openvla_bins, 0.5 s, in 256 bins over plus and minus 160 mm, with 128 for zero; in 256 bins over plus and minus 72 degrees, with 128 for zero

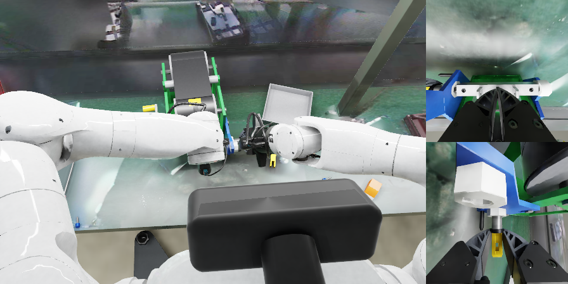R 99 -5 915, -45 0 89, -13 -99 -6, 16. L -40 14 878, -8 8 99, -99 13 -9, 6. Camera 872, 0 -50 -87

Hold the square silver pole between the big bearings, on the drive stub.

126 127 127 134 127 129 0 128 128 128 128 128 128 0
